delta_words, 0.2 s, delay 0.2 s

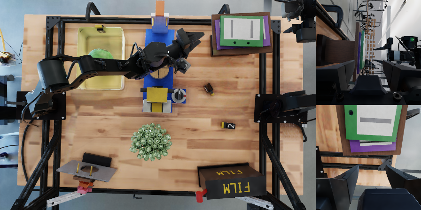R 413 555 285, -3 100 0, -3 0 100, 47. L 133 589 250, 88 2 47, 0 -100 5, 49. Camera 737, -2 100 3, 100 2 0

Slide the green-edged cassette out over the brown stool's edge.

R right 0 tipaway 0 open 1 L left 1 down 1 away 3 tipaway 1 open 1
